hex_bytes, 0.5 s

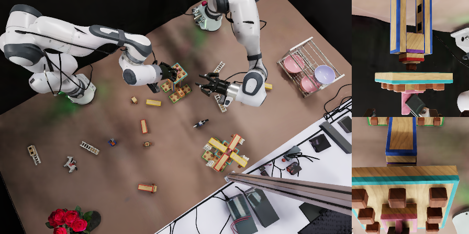R -6 1040 506, 55 71 43, -62 1 78, 6. L 125 1045 452, -88 24 42, -43 -1 -90, 49. Camera 1329, 0 97 23, 100 0 0

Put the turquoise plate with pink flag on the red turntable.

82A7FD827800800800FFF80080080080080080072C
